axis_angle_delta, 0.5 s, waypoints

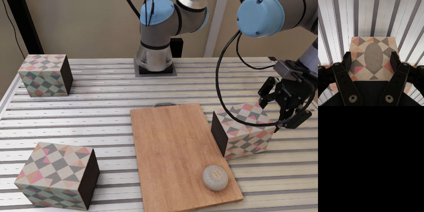R 420 252 91, 1 -26 -97, 100 6 0, 71. Camera 764 -120 512, -70 14 -70, 14 99 6

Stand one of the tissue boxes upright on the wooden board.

position: 0.5 -7.1 5.6; rotation: 0.04 -0.72 0.69 0.1; gripper: 7.1
